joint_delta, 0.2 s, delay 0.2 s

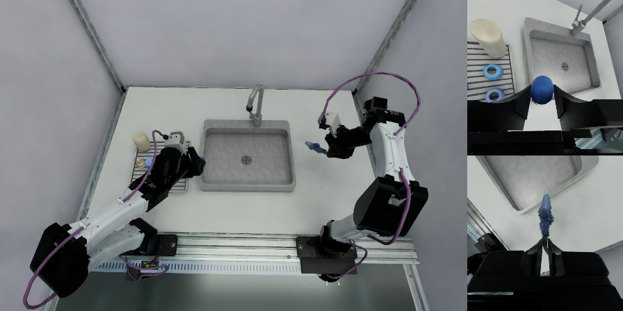R joints -15 85 77 -72 -33 -73, 283 -314 183, 27 49 -83, 87 -49 -1, 11. L joints -32 54 25 1 -9 -32, 266 148 134, 82 -33 -47, -14 -91 39, 48. Camera -169 15 931, 50 0 -86, 1 -100 1

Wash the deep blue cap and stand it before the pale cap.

R498502503499497497489 L752424495287552711455
